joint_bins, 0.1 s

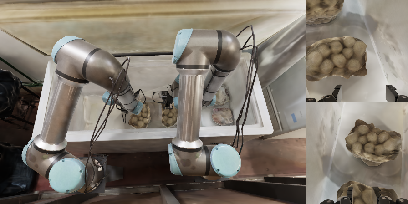R joints 85 -33 127 -175 -74 75, 407 -131 363, -12 30 -95, 99 11 -9, 34. L joints 58 -32 117 -162 -98 -100, 414 117 348, -26 1 -97, -89 39 24, 72. Camera -16 -27 1529, 36 -2 -93, -9 -100 -1

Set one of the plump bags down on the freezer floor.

130 131 126 126 128 132 58 129 131 127 125 127 128 226
